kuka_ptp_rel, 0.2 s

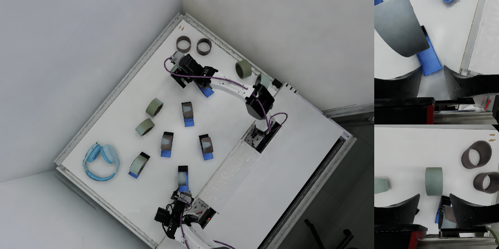R joints 3 116 90 -24 3 4, 511 -269 106, 64 0 -77, 0 -100 0, 87. L joints 16 56 11 -42 55 88, 125 218 23, 25 -78 -57, -95 -30 -1, 59. Camera 292 -6 1184, 4 -6 -100, -78 -62 1

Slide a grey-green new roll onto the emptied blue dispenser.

R: PTP_REL {A1 0.04, A2 0.25, A3 -0.23, A4 0.28, A5 0.03, A6 0.03}
R: GRIP(86.4)
L: GRIP(29.6)
